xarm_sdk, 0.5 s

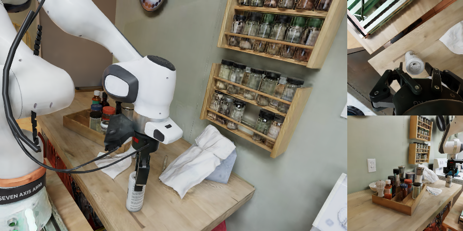R 258 -127 99, -3 3 -100, 57 82 1, 68. Camera -74 -515 520, 69 62 -37, 71 -68 18
arm.set_servo_cartesian([257.6, -127.2, 99.0, 179.6, -2.3, 145.0])
arm.set_gripper_position(653)

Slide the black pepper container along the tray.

arm.set_servo_cartesian([258.5, -129.2, 127.6, 180.0, -2.0, 145.3])
arm.set_gripper_position(651)
